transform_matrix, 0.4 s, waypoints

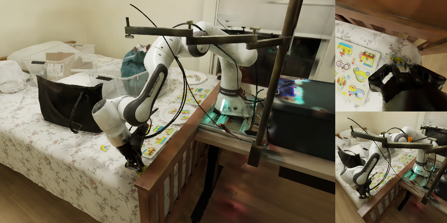R 216 617 25, -33 -21 -92, -34 94 -10, 28. Camera -228 1201 718, 41 -77 -49, -88 -47 0
matrix: -0.883 -0.335 -0.328 0.216 -0.276 0.937 -0.214 0.617 0.380 -0.099 -0.920 0.025; gripper: 0.028

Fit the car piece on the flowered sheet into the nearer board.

gripper: 0.000
